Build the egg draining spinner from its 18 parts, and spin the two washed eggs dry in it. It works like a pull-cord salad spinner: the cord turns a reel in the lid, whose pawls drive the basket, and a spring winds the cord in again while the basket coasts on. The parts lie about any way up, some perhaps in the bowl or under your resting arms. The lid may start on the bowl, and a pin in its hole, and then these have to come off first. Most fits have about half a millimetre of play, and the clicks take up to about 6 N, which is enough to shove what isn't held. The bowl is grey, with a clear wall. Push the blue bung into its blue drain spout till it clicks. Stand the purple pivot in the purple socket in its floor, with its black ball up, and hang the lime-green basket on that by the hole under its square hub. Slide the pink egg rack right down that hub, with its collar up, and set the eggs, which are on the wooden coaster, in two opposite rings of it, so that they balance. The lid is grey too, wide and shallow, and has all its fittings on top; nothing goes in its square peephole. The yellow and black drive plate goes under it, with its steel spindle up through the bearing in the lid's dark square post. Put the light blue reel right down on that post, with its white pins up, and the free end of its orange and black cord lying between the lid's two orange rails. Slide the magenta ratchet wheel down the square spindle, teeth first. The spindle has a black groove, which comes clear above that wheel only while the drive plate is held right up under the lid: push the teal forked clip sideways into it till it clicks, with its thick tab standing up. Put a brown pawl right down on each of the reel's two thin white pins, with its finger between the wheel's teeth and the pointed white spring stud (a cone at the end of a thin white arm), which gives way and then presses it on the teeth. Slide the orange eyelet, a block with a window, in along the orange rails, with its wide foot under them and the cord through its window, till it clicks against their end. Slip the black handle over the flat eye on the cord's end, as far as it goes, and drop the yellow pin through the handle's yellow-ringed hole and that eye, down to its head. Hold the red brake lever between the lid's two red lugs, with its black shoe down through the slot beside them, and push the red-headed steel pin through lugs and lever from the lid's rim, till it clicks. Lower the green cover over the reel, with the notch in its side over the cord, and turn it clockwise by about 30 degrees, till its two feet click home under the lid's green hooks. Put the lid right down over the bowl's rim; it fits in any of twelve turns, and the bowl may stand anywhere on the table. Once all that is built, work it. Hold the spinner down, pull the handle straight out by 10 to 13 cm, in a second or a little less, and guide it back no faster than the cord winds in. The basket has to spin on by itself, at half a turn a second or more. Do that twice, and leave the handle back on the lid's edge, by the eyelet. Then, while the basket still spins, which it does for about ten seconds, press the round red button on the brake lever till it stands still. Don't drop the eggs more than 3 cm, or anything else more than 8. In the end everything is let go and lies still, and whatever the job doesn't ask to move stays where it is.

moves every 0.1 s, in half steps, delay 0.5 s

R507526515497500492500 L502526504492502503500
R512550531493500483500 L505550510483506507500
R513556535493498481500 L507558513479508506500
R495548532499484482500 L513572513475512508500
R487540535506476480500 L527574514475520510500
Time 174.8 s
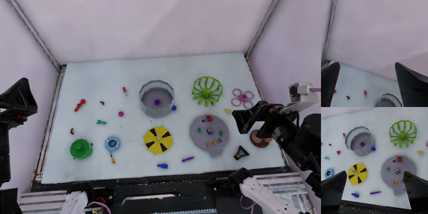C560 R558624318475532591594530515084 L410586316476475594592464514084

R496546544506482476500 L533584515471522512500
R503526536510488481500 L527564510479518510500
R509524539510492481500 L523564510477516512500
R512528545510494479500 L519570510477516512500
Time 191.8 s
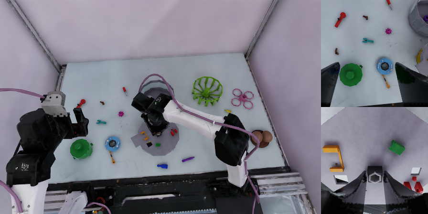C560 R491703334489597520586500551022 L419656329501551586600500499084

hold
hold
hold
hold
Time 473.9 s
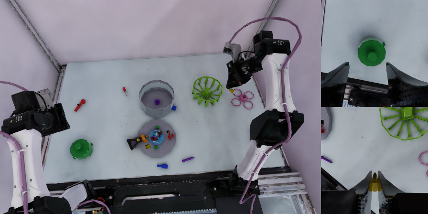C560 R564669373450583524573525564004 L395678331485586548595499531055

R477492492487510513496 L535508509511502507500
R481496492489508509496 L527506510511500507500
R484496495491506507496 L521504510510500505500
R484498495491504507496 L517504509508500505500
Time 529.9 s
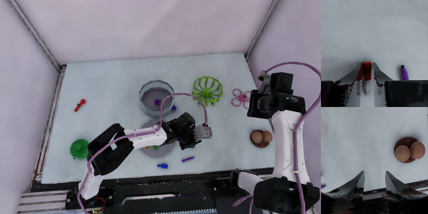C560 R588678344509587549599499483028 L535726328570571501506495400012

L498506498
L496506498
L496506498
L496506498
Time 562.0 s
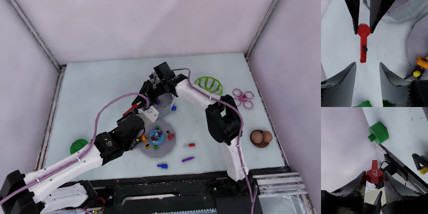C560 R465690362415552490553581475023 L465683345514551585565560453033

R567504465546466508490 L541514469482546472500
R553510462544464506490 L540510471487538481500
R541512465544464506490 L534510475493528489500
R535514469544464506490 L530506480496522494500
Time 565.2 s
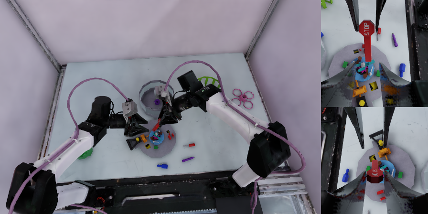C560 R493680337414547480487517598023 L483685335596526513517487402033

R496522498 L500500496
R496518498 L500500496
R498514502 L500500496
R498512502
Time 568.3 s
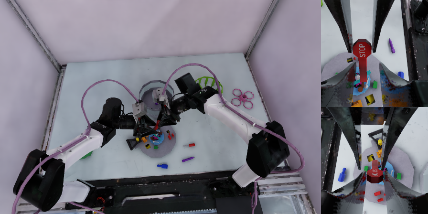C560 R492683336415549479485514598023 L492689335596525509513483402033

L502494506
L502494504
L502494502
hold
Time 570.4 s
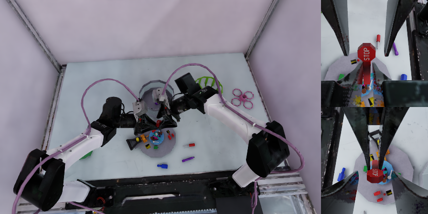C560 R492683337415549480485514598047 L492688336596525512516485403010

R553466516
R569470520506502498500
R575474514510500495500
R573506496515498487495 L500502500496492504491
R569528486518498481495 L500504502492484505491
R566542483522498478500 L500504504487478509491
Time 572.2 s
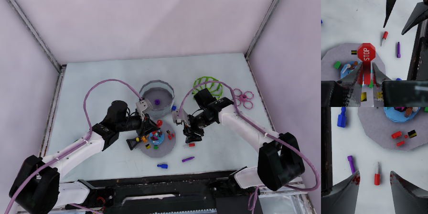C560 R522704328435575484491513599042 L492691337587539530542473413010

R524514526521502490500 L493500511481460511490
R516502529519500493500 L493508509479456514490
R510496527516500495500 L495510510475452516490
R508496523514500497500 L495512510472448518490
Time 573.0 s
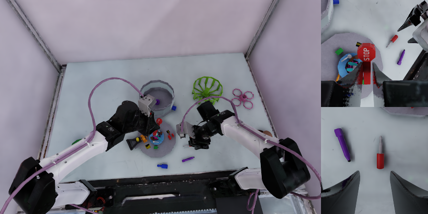C560 R533717325449586493494505600042 L493691339569556546570467436011

R504498506 L484524505470442522490
L482524503472444522490
L480524500472444524490
L480526496472444524490
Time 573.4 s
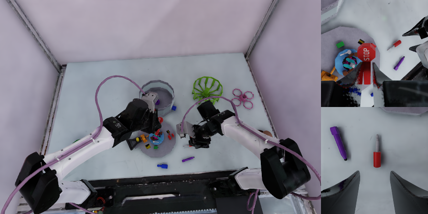C560 R534717327450587496494502600042 L494692340554567551583466457011

L478526496472444526490
L476526494472446526490
L475526492472446528490
L475524490472446528490
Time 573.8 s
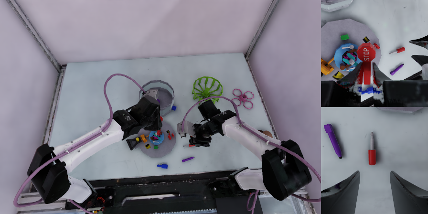C560 R534717329451587498494498600042 L494694341536578551593469482011

L473522490472446528490
L467524489472446530490
L465522487473450530490
L463522485473452530490
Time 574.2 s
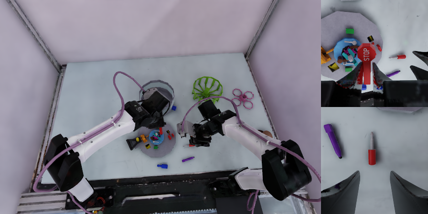C560 R534717329451587498494498600042 L494695343518587546597476507011

L463516485482464525490
L463512485488476521490
L463510485495486518490
L469506491499490514490
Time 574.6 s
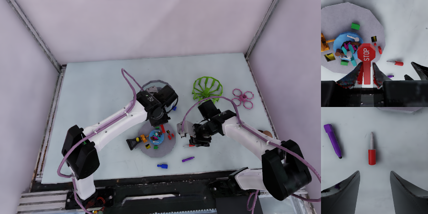C560 R534717329451587498494498600042 L495697344502593536594486531011

L474506498501492512490
L476504498501494512490
L478504498501496512490
L484504499501498510490
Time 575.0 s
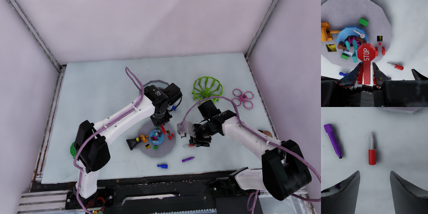C560 R534717328451587498494498600042 L494698342492596527589495545011

L490504501500498506490
L496504502
L500504500
L502504500
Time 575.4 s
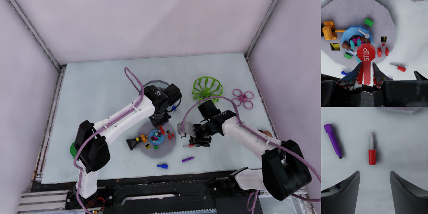C560 R534717328451587498494498600042 L492699342489596526588498547011

L504504500
hold
hold
hold
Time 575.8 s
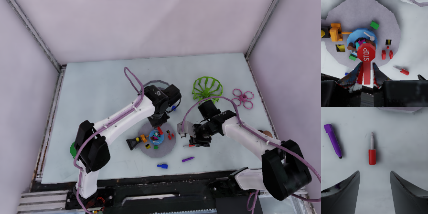C560 R534717328451587498494498600042 L490699341485595526588501548011

hold
hold
hold
hold
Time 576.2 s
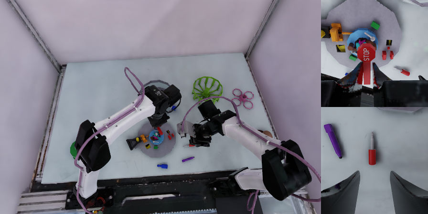C560 R534717328451587498494498600042 L490699341484595526588501548011

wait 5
R494512498498504500500
R491522493498508500500
R487532493498510502500
R484532501502512502500
R479522508506510502500
R479518512506508502500
R481516514506508500500
R485516513506506498500
R487518511506504498500
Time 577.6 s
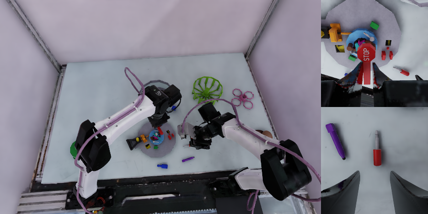C560 R535720326451587497498502600042 L491699342485595526588501548011

R489516513506502498500
R489518513506502498500
R489518513506500498500
R489514511508500499500
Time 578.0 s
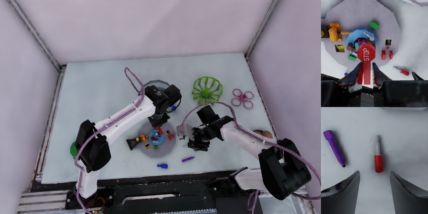C560 R533723326450586499502502600042 L491699342485596526588501548011

R491508513508500497500
R491504513508500497500
R493502513508500497500
R495502514506500498500
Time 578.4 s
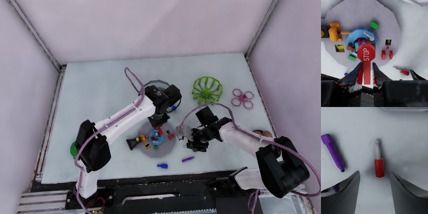C560 R533725325449586499503502600042 L491699342485596526588501548011

R495502514506500498500
R495502512
R495502508
R498500506
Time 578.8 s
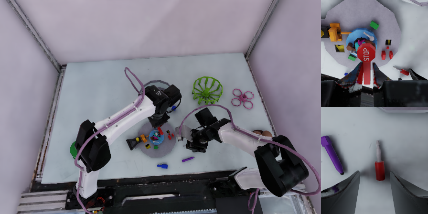C560 R532726325449586500503502600042 L491699342485596526588501548011

R498498504
hold
hold
R500498500500500500460
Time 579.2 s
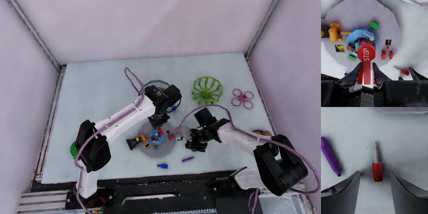C560 R532727326450587501503500600042 L491699342485596526588501548011

R500498500500500500460
R500498500500500500470
R500498500500500500488
R500498500500500500488
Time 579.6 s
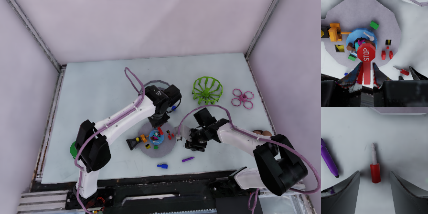C560 R531727327450587502503499600042 L491699342485596526588501548011

R500498500500500500488
R500488500
R500478500
R498468506508494503490
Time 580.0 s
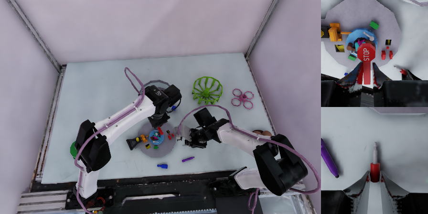C560 R531727327450587502503499600012 L491699342485596526588501548011

R495458516516490503490
R490460529529482508490
R487466541539476511490
R484476547547470512490
R484484551553468512490
R486490549553468512490
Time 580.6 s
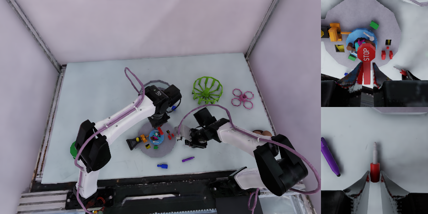C560 R532726327450587502503499600012 L491699342485596526588501548011

R484488551555468514490
R481482559557468517490
R479478559559466517490
R479476557557466519490 L519518510
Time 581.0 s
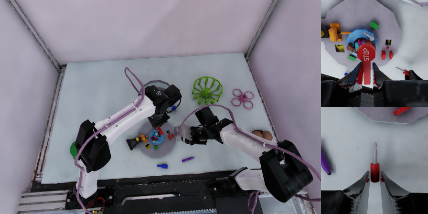C560 R530722331446584510494485599012 L491699342485596526588501548011

R478474552555468518490 L539538517502502500490
R479476542547472516490 L546548522
R479480536541474515490 L547560518
R481486531535476513490 L543552514
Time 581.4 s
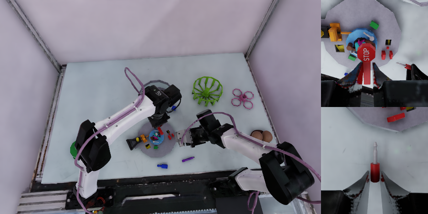C560 R528723336441579518481465592012 L491699342485596526588501548011

R486490525531478511490 L541538513
R488490521527482510490 L535530513
R489488517523484510490 L529526508
R491490513517488509490 L522522504
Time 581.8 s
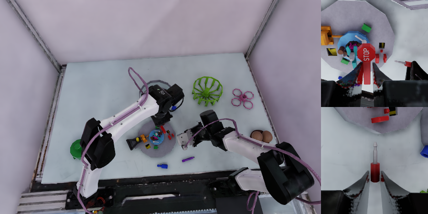C560 R526721342434570527473445579012 L494703344485596526588500548011

R489496507513490507490 L516522499
R488502501511490507490 L512524499
R486506499510492505490 L510526497
R486508497510492505490 L510532497
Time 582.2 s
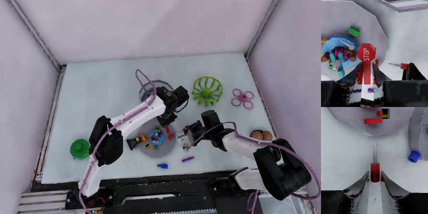C560 R525721345430565529469435570012 L499709347486596526588500548011

R484504499510492505490 L507536493
R486500497508492505490 L505534490
R490498497506494504490 L501530488
R492496497506494504490 L503524490
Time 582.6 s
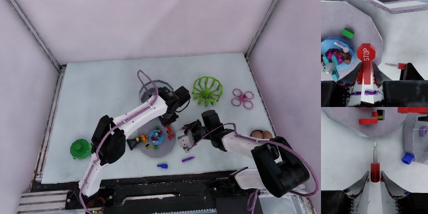C560 R524721347428562530468431565012 L501710348486595527588499548011

R494498498506494504490 L501524488
R494498496504494502490 L501524488
R494500496504496502490 L501522488
R496498496 L499520490
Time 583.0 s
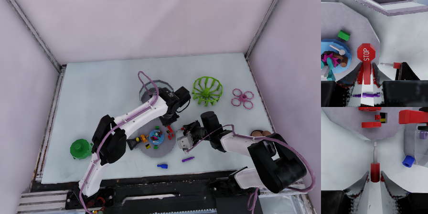C560 R523722347427561530468430564012 L502712349487595527588498548011

R496500498 L498514494
L496506500
hold
L498498504
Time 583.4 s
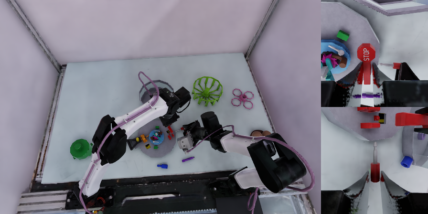C560 R522722347426560531468429562012 L502712349487595527588498548011

L498498502
hold
hold
L496502502498500498490
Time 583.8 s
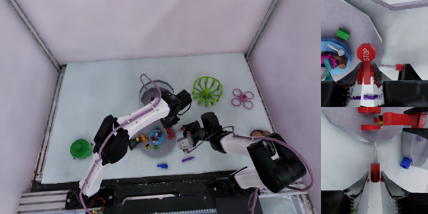C560 R522722347426559531468428561012 L502715347486596526588500547011

L494504502
L494506502
L496500502496502496490
L500494504498502494490
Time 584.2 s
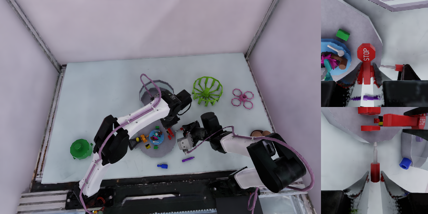C560 R522722347426559531468428561012 L502715347485595526588500548011

L502492502498502494490
L502492500496502494490
L502488500496502494490
L502488500498502494490
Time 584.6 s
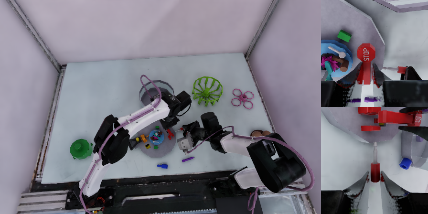C560 R522722347426559531468428561012 L501717347484595526588502548011

L502488502
L502488500
L502488500
L502486500
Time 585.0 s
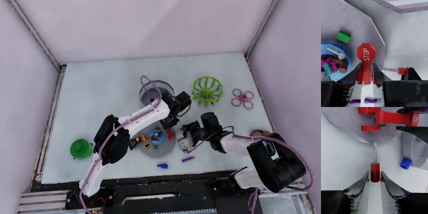C560 R522722347426559531468428561012 L502717347485596525588501547011

L500488500
L500492502
hold
hold
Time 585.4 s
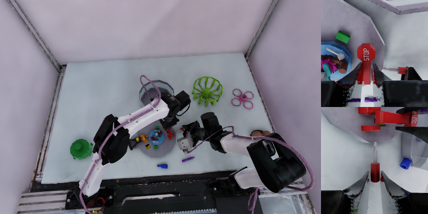C560 R522722347426559531468428561012 L502718347486596524588501547011

hold
hold
hold
hold
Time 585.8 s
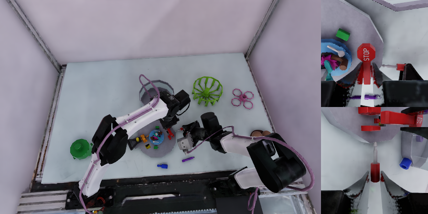C560 R522722347426559531468428561012 L502716347488596525588499547011

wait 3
L500506500
L500508500
L500510500
L500512500
L498514498
L498516498
L498516498
L498514498
L498516498
L498516498
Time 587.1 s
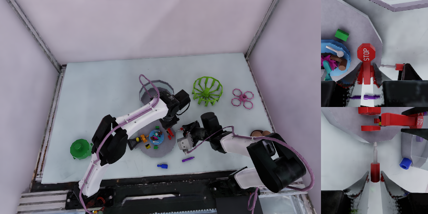C560 R522722347426559531468428561012 L502716347488596526588498547011

L498516498
L498516498
L498516498
L498512498
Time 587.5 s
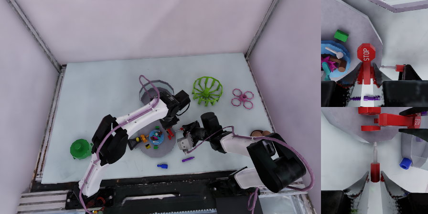C560 R522722347426559531468428561012 L502717347488596526588498547011

L498510500
L498510498
L498510498
L498510498
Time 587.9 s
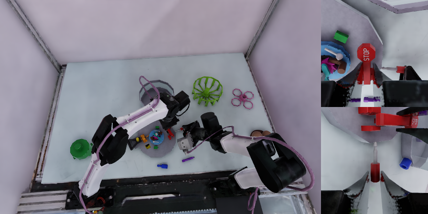C560 R522722347426559531468428561012 L502718347488596526588498547011

L498508498
L498508500
L498506500
L498506500
L498506500
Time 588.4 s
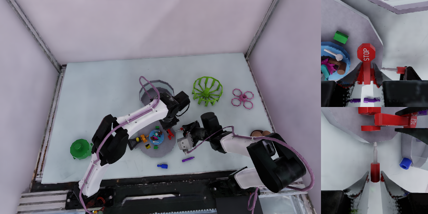C560 R522722347426559531468428561012 L502718347488596526588498547011

L498506500
L498506500
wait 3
L500502500
L500506500
L500508500
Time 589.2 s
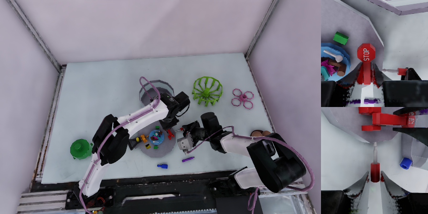C560 R522722346426559531468428561012 L502719347488596525588499547011

L500510500
L500510500
L500510500
L498506500
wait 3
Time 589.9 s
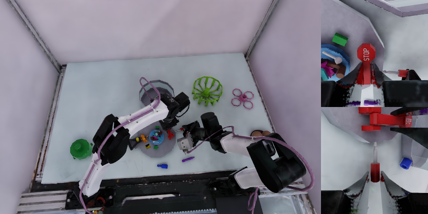C560 R522722346426559531468428561012 L502720347488596525588499547011

hold
R500500496498498502490
R500498494498498506490 L500502500
R499498490495496508490 L500500500
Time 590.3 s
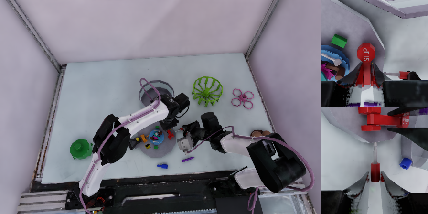C560 R522722347426559531468428561012 L502721347488596525588499547011

R497498488495494510490
R497498484493492511490 L500500500
R495498482493492511490
R497500484495494510490
R501502486495496508490
R503502488498496506490
R505504490498498506490
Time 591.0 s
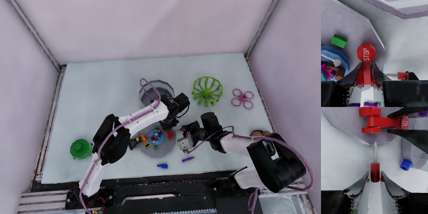C560 R521722346424559529468428561012 L502721347488596525588499547011

R505504490
R505504490
R505504490
R503504492
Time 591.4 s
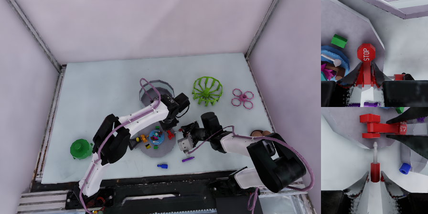C560 R520721345422557526468428562012 L502721347488596525588499547011

hold
hold
hold
hold
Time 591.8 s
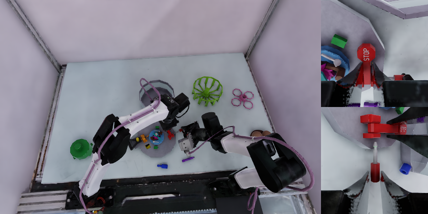C560 R520721344421556526469428562012 L502721347488596525588499547011

hold
hold
hold
hold
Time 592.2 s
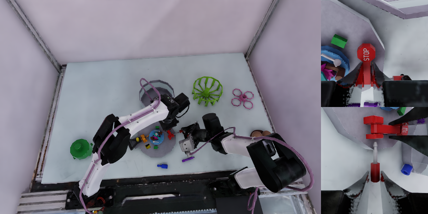C560 R520722344421555525469428562012 L502721347488596525588499547011

R498500498
R496498496498498500490
R494496496
R496496498
R496496498
R496496500
R496496500
R498496500
R496494500
R496492502
R496492504
R496490506
R496490506
R496494504
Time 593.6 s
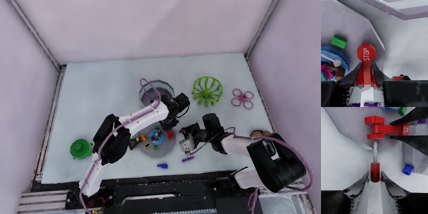C560 R520722343421556524469429563012 L502721347488596525588499547011

R496496502
hold
hold
hold
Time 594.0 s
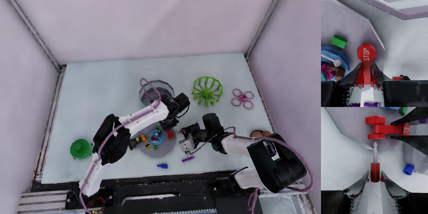C560 R520722343421556524469429563012 L502721347488596525588499547011

R496500498
R494500498
R494500498
R494500498
R496500500
R496500502
